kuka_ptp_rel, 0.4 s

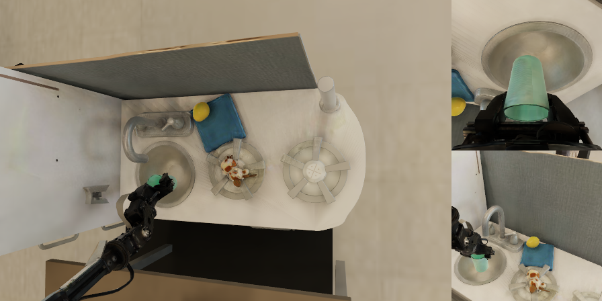R joints 25 32 46 0 -22 0, 290 131 71, 52 23 -82, -43 90 -2, 46. Camera 353 -245 732, 2 31 -95, 2 -95 -31

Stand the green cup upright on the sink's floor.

PTP_REL {A1 1.58, A2 12.88, A3 -10.38, A4 0.41, A5 -2.81, A6 0.17}
GRIP(30.3)
